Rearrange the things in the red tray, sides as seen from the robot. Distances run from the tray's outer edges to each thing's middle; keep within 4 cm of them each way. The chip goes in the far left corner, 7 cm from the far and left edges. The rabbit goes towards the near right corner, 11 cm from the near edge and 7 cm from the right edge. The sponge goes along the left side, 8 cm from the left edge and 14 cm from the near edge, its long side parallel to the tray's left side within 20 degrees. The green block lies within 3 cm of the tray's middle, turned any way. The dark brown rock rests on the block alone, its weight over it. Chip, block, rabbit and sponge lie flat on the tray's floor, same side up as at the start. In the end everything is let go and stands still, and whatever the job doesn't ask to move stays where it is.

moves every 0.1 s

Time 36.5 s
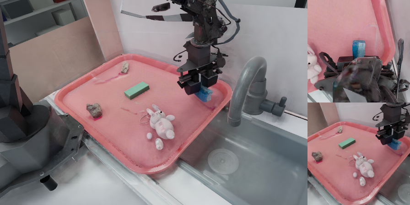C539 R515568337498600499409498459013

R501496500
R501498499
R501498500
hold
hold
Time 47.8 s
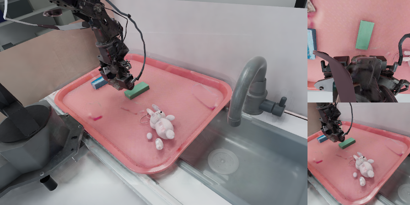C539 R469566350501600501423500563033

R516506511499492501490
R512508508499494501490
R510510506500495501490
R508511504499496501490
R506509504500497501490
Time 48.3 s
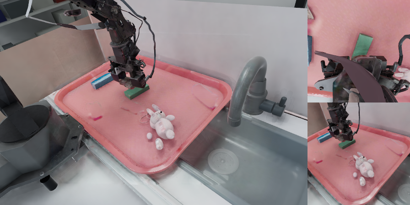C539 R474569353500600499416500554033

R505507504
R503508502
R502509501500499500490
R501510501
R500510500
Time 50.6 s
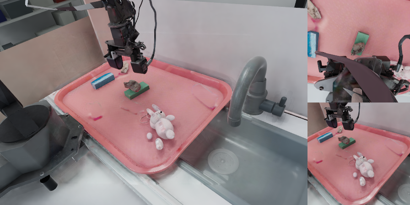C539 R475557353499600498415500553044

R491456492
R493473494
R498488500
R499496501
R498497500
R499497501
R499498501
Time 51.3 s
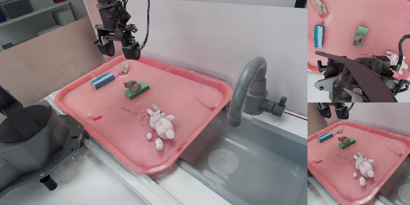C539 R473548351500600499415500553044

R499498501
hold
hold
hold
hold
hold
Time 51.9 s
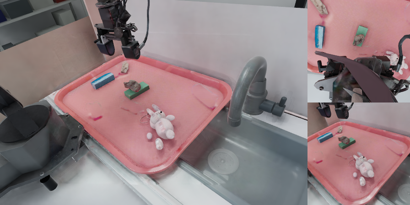C539 R473548351500600499415500553044

hold
hold
hold
hold
hold
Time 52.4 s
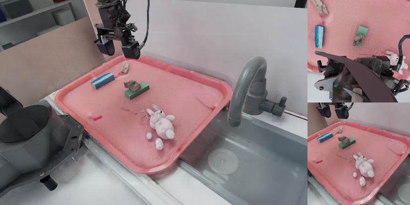C539 R473548351500600499415500553044

hold
hold
hold
hold
hold
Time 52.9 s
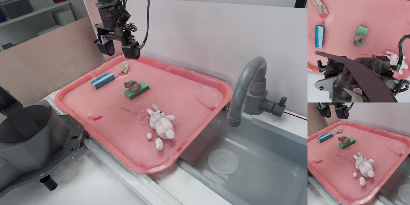C539 R473548351500600499415500553044

done
